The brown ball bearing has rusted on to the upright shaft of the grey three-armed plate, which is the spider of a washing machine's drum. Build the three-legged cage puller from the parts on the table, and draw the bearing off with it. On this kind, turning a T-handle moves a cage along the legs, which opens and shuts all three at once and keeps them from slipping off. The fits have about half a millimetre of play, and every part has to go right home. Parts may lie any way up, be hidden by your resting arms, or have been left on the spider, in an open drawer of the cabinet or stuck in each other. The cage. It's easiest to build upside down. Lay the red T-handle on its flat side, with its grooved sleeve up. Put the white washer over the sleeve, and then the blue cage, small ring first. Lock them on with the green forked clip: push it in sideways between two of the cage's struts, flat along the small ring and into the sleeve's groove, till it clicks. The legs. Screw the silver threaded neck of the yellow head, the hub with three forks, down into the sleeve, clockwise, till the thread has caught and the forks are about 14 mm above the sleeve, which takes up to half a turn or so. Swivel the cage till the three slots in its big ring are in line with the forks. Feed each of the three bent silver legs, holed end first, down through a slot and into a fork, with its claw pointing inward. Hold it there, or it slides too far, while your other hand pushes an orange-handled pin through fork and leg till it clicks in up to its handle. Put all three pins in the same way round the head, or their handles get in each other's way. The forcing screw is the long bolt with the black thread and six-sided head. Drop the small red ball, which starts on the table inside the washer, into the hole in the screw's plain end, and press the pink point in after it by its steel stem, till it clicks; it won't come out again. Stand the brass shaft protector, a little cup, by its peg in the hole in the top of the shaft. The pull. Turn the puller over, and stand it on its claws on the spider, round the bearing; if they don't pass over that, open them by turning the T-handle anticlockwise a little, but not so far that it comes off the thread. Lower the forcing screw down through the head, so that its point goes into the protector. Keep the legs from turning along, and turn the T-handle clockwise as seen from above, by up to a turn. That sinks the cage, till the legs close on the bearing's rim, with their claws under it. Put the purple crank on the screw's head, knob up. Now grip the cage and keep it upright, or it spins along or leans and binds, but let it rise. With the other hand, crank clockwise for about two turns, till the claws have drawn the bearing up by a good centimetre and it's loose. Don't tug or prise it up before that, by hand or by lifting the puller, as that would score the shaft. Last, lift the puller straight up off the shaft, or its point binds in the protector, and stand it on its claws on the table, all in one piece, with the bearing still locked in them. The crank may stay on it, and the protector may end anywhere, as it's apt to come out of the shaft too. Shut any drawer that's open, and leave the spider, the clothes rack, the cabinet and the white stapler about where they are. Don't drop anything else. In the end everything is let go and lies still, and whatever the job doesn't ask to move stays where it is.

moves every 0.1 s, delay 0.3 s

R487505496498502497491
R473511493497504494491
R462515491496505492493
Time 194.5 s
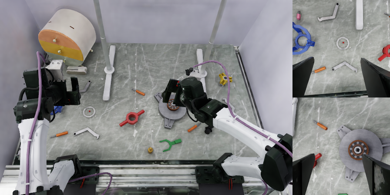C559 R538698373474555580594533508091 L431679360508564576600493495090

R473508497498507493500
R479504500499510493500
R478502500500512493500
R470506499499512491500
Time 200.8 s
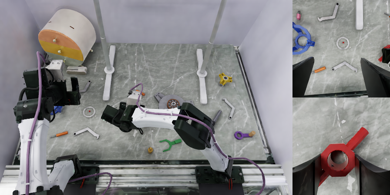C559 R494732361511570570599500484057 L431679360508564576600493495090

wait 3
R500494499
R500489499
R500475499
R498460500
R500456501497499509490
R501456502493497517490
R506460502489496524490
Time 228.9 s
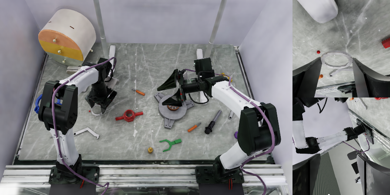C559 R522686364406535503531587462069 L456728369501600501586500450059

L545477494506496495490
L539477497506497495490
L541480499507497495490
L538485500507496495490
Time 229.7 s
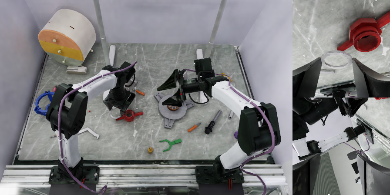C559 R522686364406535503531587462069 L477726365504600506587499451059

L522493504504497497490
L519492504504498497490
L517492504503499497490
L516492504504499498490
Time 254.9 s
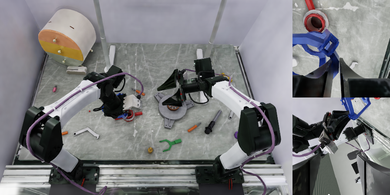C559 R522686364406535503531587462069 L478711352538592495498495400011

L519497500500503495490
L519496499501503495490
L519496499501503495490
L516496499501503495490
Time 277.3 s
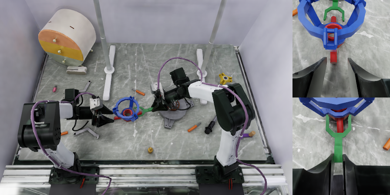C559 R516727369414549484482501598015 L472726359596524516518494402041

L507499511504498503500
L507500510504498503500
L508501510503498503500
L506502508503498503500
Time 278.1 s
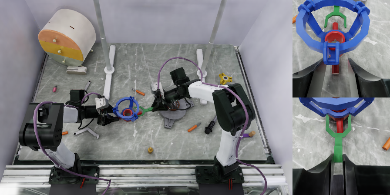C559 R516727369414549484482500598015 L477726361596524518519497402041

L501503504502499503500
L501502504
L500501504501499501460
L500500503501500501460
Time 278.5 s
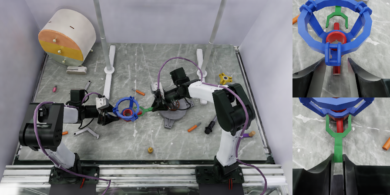C559 R516727369414549484482500598015 L478726361595524518520498402041

L500500501500500500473
L500500501500500500484
L500500501500500500484
L500500501500500500484
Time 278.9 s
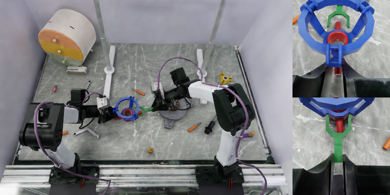C559 R516727369414549484482500598015 L478726362595526519520499402016

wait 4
R498498500
R495496499500500499490
R496496499
R494496500
R493495501501501499490
R492496502
R490496502
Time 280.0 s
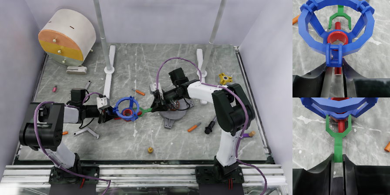C559 R515727368415550483481501598015 L478726362595526519520499402016

R492497503
R492498504
R492499504
R493499504
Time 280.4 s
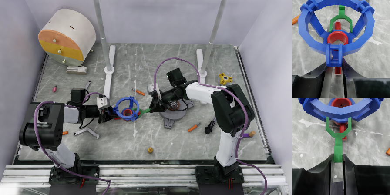C559 R513727367415550483481502598015 L478726362595526519520499402016

R494501503
R496502503
R496504503
R497505502
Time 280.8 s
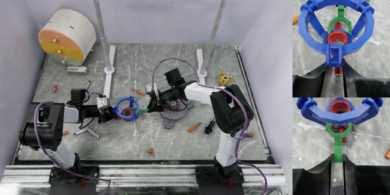C559 R511726368415550484482501598015 L478726362595526519520499402016

R498507502
R498509501
R499509501
R500509501
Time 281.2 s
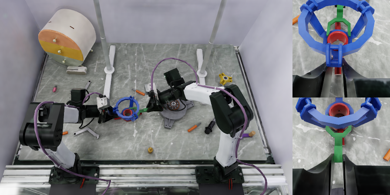C559 R510726368415550484482500598015 L478726362595526519520499402016

R499509501
R498509500499500500490
R498509500
R497509500
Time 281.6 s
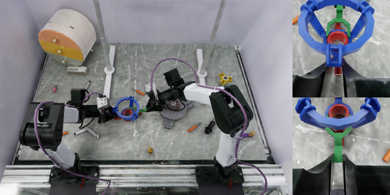C559 R510726368415550485482499598015 L478726362595526519520499402016

R496509499
R495508499
R494508499
R494508499
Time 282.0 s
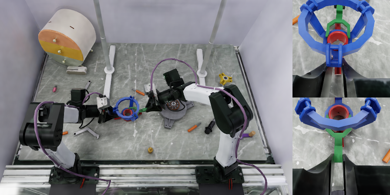C559 R509726368414549485482499598015 L478726362595526519520499402016

R494508500
R495508501
R496508501
R498508502
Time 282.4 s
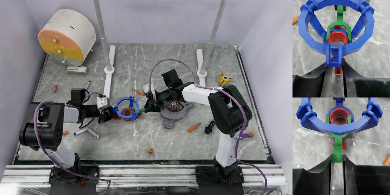C559 R507726367414549484481499598015 L478726362595526519520499402016

R499507502
R500508502
R500508502
R500507502
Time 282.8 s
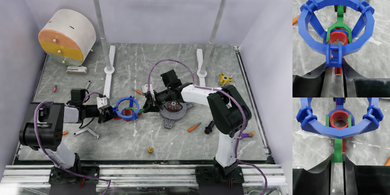C559 R506726367414549484481499598015 L478726362595526519520499402016

R501507501
R501506501
R502506501498501498490
R503506501499502498490
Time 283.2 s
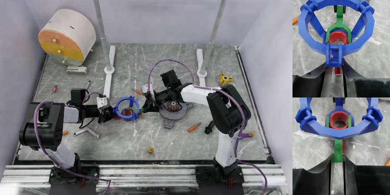C559 R506726367414548484481498598015 L478726362595526519520499402016

R503506500499501498490
R503505500
R504505500
R505502501
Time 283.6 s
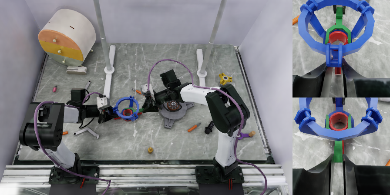C559 R505726367413547483480499598015 L478726362595526519520499402016

R506499502500500498490
R509498503
R511498502500499498490
R514498503
R517499503
R519499504
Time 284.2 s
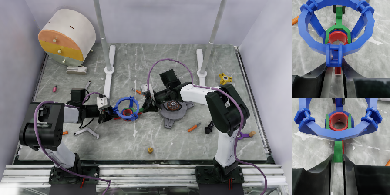C559 R505726368414547483480499598015 L478726362595526519520499402016

R519499504
R516499503
R513498502
R510498502
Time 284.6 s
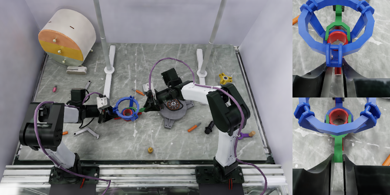C559 R507726368414548482480499598015 L478726362595526519520499402016

R506497501
R504496501
R504497501
R504499500
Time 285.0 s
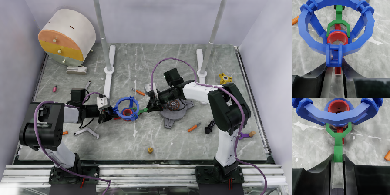C559 R510728369415550483480501598015 L478726362595526519520499402016

R504500500500499501490
R504502500
R504501500
R504501500
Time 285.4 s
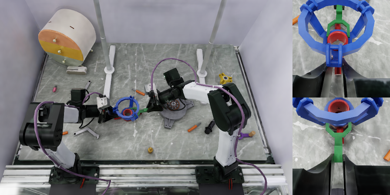C559 R510728369415550483480500598015 L478726362595526519520499402016

R504500500
R504500500
R504500500
R504500500
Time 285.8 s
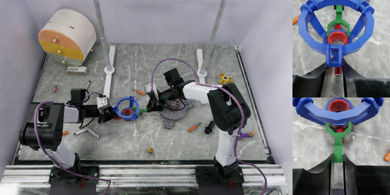C559 R510728369415550482480500598015 L478726362595526519520499402016

R503500500
R503500500
R503499500
R502499501
hold
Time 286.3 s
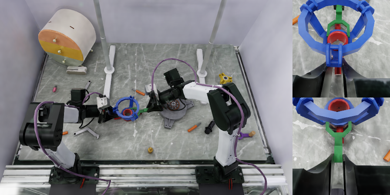C559 R511728369415549482479500598015 L478726362595526519520499402016

hold
hold
hold
R499499500501500498490
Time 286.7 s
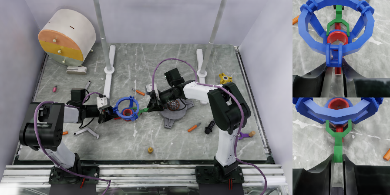C559 R511728369415549482479500598015 L478726362595526519520499402016

R498499500501501497490
R498498500501501496490
R497498500501501495490
R495498499501501496490
R494499499502501496490
R493499499502501497490
R491499499502501497490
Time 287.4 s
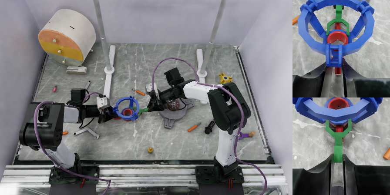C559 R511728369415550482480500598015 L478726362595526519520499402016

R489499499
R488498498
R487498497
R486498497501500500490
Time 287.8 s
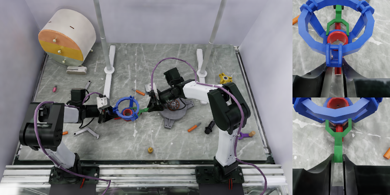C559 R511729369416552483480501598015 L478726362595526519520499402016

R485498497
R484498497
R484497497
R500500500500500500490
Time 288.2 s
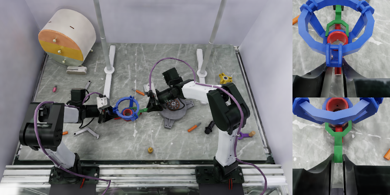C559 R510729369417553483481501598014 L478726362595526519520499402016

hold
hold
R497500498
R497498499501499499490
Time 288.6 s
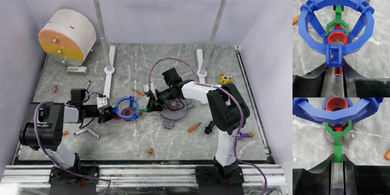C559 R510729369417554484482502598014 L478726362595526519520499402016

R498498499501499497490
R499497499501499495490
R499496499502499494490
R499496500502499493490
R499496499502498493490
R499497499502498494490
R499498499502499496490
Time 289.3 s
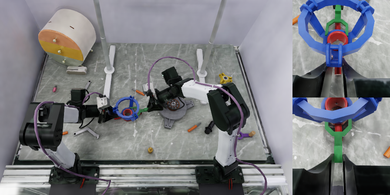C559 R511729370419557484482502598014 L478726362595526519520499402016

R498500498
R496500498
R496500497
R496500498
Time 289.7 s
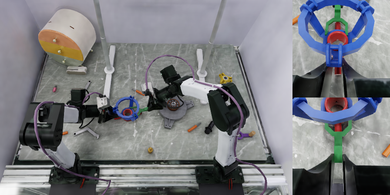C559 R511728370422560484481502598014 L478726362595526519520499402016

R496499498
R496499498
R496499498
R496499498
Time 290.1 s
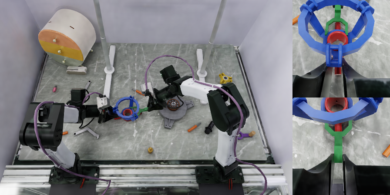C559 R511728370422561484481502598015 L478726362595526519520499402016

R496499498
R497498499
R497497499
R498497499
R498497499
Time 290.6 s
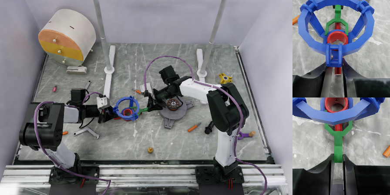C559 R511728370423562484481501598015 L478726362595526519520499402016

R499498499
R499498499
R499498499
R499498499
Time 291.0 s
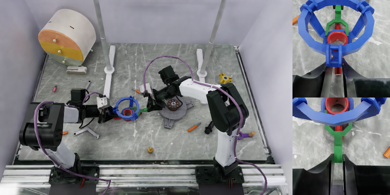C559 R511728369424562484481502598015 L478726362595526519520499402016

R500498499
R500498499
R500498499
R500498499
R500498500
hold
hold
R499498500
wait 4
R500498499500499500490
R500497499500499499490
R499496499501499498490
R499495500501499497490
R499496501502499497490
R499497504503499498490
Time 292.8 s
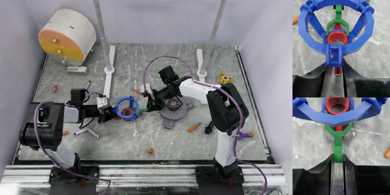C559 R511728369424562483481503598015 L478726362595526519520499402016

R498498505503499498490
R497498505504499499490
R495498505504500499490
R494499505504499500490
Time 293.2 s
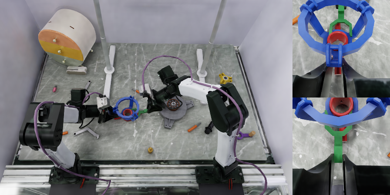C559 R511728367425564481480505598015 L478726362595526519520499402016

R493498504504499500490
R492498504504499500490
R490498504503500500490
R489499503503500501490
R488499503503500501490
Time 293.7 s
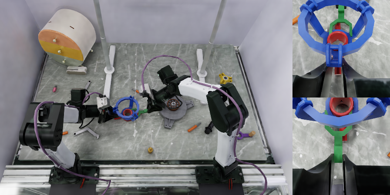C559 R511728367426564482480505598015 L478726362595526519520499402016

R487499502503499501490
R487499502502499502490
R487500502
R488499502
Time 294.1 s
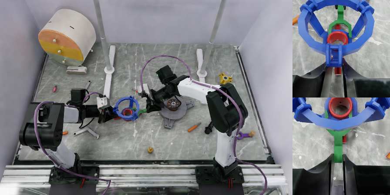C559 R510728368426565482481504598015 L478726362595526519520499402016

R489500502
R490500502
R490500502502499502490
R490500502502498502490
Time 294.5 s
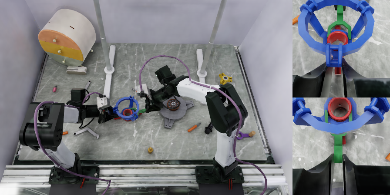C559 R509728368426565483481504598015 L478726362595526519520499402016

R490500502502498502490
R491500501
R493500501
R493500501
R500500500500500500490
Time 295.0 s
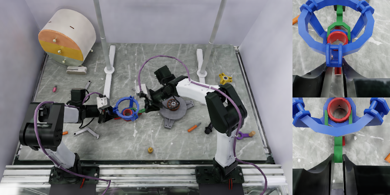C559 R508728368426566484481503598015 L478726362595526519520499402016

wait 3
R500501500501499500490
R501501501
R502502502503499501490
R503502502503499501490
R503502502503499501490
R503502502503499501490
R502503502503499501490
R502503503503499501490
R500503502
R498502501
R497502501
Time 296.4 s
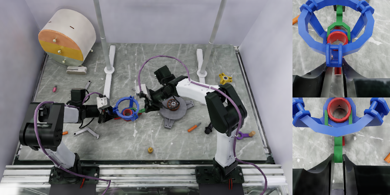C559 R508728368426566484480502598015 L478726362595526519520499402016

R497502500
R496502500
R496502499
R497502499
